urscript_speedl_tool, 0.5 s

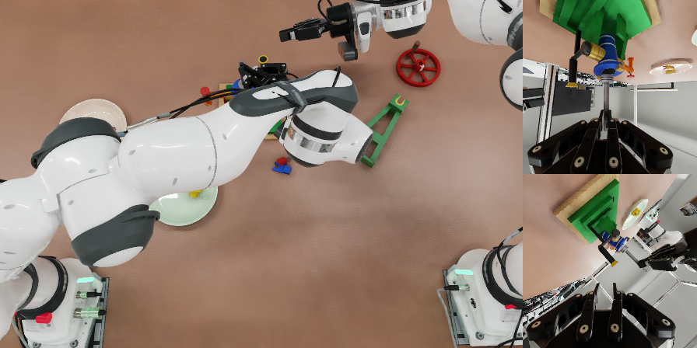R 44 840 669, -97 19 -14, -1 -65 -76, 31. L -53 807 541, -70 23 67, -68 3 -73, 11. Camera 1039, -2 94 33, 100 2 0

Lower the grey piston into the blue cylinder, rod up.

speedl(in_tool([0.001, -0.001, 0.000, 0.00, 0.00, 0.00]), a=5) # right
rq_move(167) # right
speedl(in_tool([0.007, 0.014, -0.012, 0.06, -0.11, -0.10]), a=5) # left
rq_move(255) # left
